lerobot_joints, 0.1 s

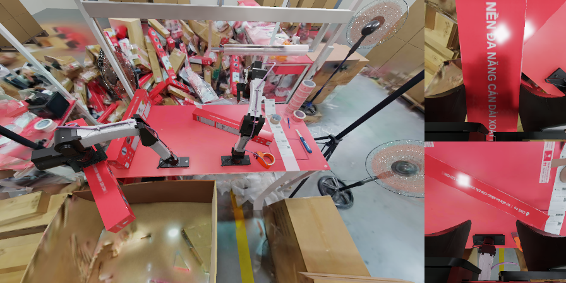R joints -12 85 111 -86 -6 -9, 276 -266 325, 50 0 -86, -2 -100 -1, 87. L joints 120 99 114 -90 32 79, -112 540 282, 36 45 -82, 62 -77 -15, 75. Camera -415 1 902, 55 -6 -83, -5 -100 3
{"right_j1.pos": -12.0, "right_j2.pos": 84.5, "right_j3.pos": 110.6, "right_j4.pos": -86.3, "right_j5.pos": -5.7, "right_j6.pos": -9.2, "right_grip.pos": 100, "left_j1.pos": 119.6, "left_j2.pos": 98.6, "left_j3.pos": 113.7, "left_j4.pos": -90.4, "left_j5.pos": 32.3, "left_j6.pos": 79.3, "left_grip.pos": 86}

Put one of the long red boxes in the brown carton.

{"right_j1.pos": -12.0, "right_j2.pos": 84.5, "right_j3.pos": 110.6, "right_j4.pos": -86.3, "right_j5.pos": -5.7, "right_j6.pos": -9.2, "right_grip.pos": 100, "left_j1.pos": 125.8, "left_j2.pos": 95.5, "left_j3.pos": 113.6, "left_j4.pos": -90.6, "left_j5.pos": 34.3, "left_j6.pos": 80.3, "left_grip.pos": 38}
